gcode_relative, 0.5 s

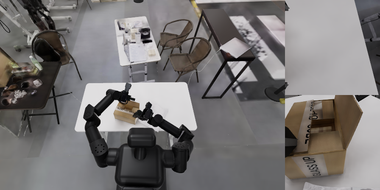R 433 83 118, 28 60 -75, -30 -69 -66, 0. L 608 149 148, 47 -13 -87, -28 -96 -2, 107. Camera -178 -25 1359, 56 3 -83, 4 -100 -1

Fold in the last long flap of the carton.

T1 G91 G1 X0.0 Y0.1 Z0.5
T2 G91 G1 X-52.4 Y15.0 Z-14.7 A-0.2 B0.0 C0.0 S106.6
